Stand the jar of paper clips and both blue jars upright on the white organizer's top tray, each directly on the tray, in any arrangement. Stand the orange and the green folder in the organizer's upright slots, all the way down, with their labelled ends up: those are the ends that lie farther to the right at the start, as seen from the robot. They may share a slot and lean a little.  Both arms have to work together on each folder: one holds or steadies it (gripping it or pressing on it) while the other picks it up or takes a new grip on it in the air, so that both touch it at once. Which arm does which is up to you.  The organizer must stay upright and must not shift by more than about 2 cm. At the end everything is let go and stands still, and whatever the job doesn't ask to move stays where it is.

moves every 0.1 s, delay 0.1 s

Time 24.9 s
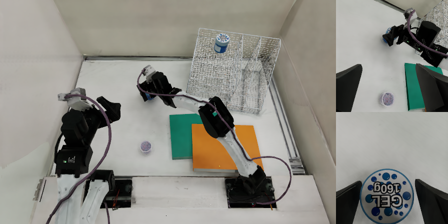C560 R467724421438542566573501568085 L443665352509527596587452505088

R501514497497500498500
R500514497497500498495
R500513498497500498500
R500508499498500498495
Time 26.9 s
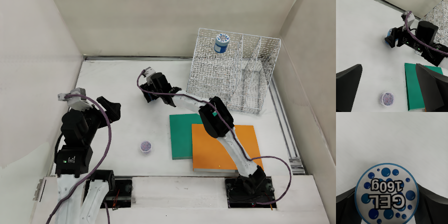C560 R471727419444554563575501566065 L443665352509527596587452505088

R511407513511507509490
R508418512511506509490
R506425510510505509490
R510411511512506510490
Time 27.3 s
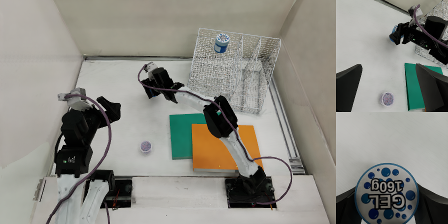C560 R473720420445553565577501564065 L443665352509527596587452505088

R508418510511505509490
R506423509511504509490
R503428510512504509490
R509416509512505510490
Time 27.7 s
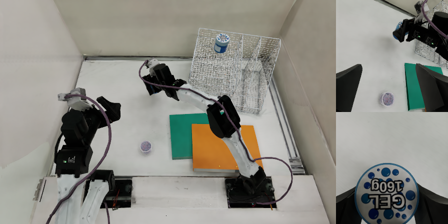C560 R475713421446551567578501562065 L443665352509527596587452505088

R508421508512505509490
R507422508512504509490
R504425509512504510490
R512410509513506510490
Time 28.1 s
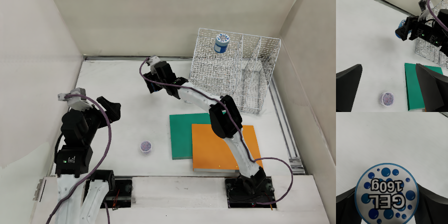C560 R476709421447550568579501561065 L443665352509527596587452505088

R511417508512506509490
R511421507512505509490
R508427507512504510490
R514413506513506510490
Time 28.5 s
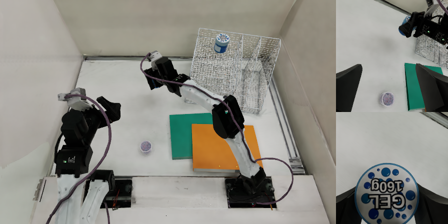C560 R478702422448548571581500559065 L443665352509527596587452505088

R513420505512505509490
R511424505511505509490
R508428505512504509490
R516414504513506510490
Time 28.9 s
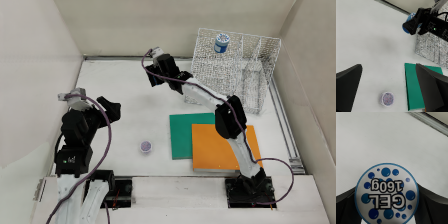C560 R480697422449547572582500558065 L443665352509527596587452505088

R516421503512506509490
R515423503512505509490
R511427504512505510490
R518413504513506510490
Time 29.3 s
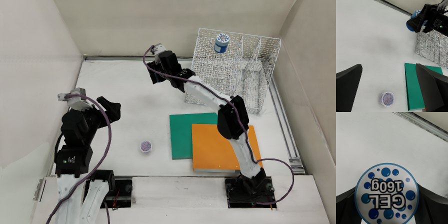C560 R482692422450546574583500556065 L443665352509527596587452505088

R516420503512506509490
R515424502512505509490
R525412501513507510490
R522421500512506509490
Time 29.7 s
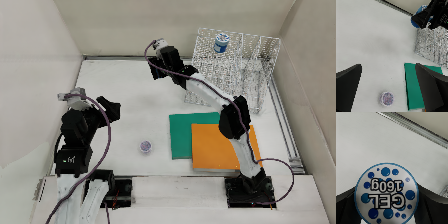C560 R485685423452544576584500554065 L443665352509527596587452505088

R518427500511505509490
R525416500512507510490
R521424499512506509490
R518430498511505508490
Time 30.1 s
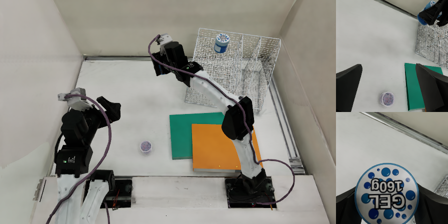C560 R489678424453542578586501551065 L443665352509527596587452505088

R531417497512508509490
R527423497512507509490
R524429497511506509490
R534416496512508509490
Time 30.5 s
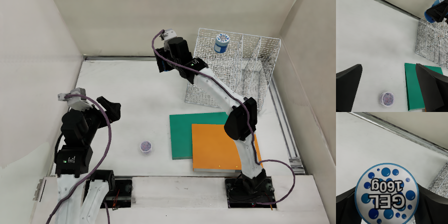C560 R494671424456540580588501548065 L443665352509527596587452505088

R528425495511507509490
R523432495511506508490
R531434492510507508490
R538435490508508507490
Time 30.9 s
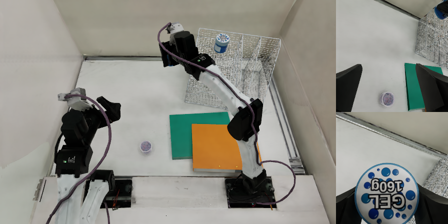C560 R499664424458539582590502544065 L443665352509527596587452505088

R548434489507509506490
R542437491508508506490
R530442492509506506490
R531444493510506506490
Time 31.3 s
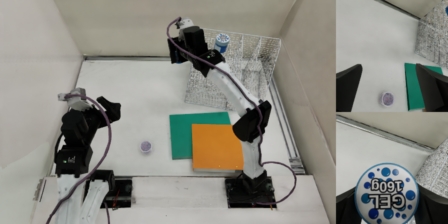C560 R509659424463540584592503539065 L443665352509527596587452505088

R538447494509508506490
R547446494508509506490
R555451499508511505490
R557460503508512504490
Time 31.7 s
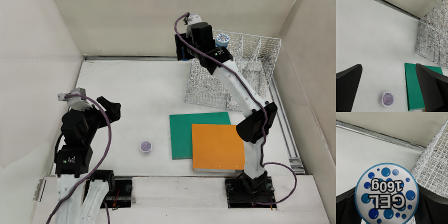C560 R519654425469540586594503533065 L443665352509527596587452505088

R554470505507511503490
R548485506504511502490
R544494509503511501490
R541498510502511501490
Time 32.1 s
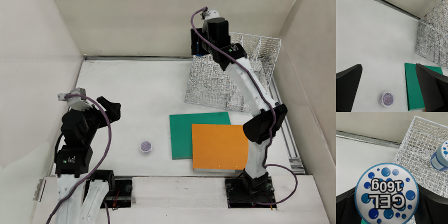C560 R533654428477541588597503524065 L443665352509527596587452505088

R532494507504510501490
R529496511505511501490
R526502516505512500490
R526505521505513501490
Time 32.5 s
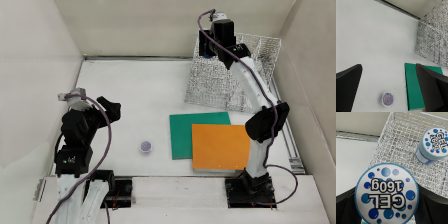C560 R542660431485546588599502515065 L443665352509527596587452505088

R523503523506512501490
R516508524505510501490
R509509522505507500490
R504505520506505501490
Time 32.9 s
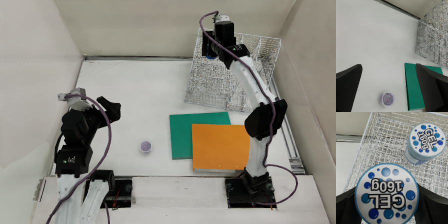C560 R548666436493548588600501507065 L443665352509527596587452505088

R503498518507504501490
R504494513508504501490
R504492510507503501490
R505492507507503501490
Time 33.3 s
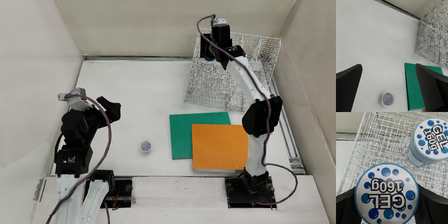C560 R547672439494549587600500506065 L443665352509527596587452505088

R505493506506503501490
R505496505505502501490
R504495504505502500490
R504492504505502501490
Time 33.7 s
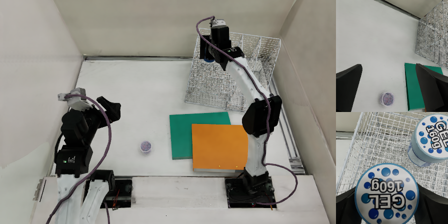C560 R547675439495550586600500506065 L443665352509527596587452505088

R504489505506502501490
R504487505507502501490
R504487505507502501490
R504487505506502501490
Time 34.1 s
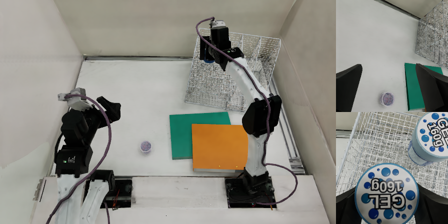C560 R547676439495551586600500506065 L443665352509527596587452505088

R504485505507502501490
R504484505507502501490
R503485503506502501490
R503486501504502501490
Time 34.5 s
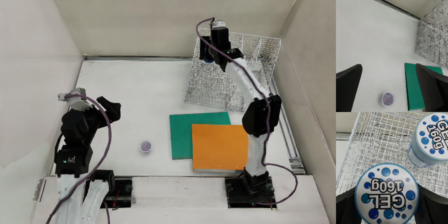C560 R548676440495549587600500506065 L443665352509527596587452505088

R502486499503501501490
R501488498
R501489498
R501489498
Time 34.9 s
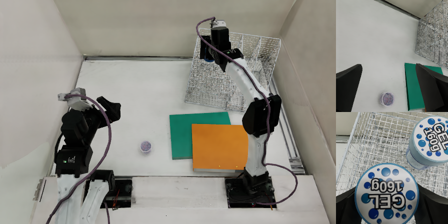C560 R548675441496547588600500505065 L443665352509527596587452505088

R500491498
R500494499
R499497499
hold
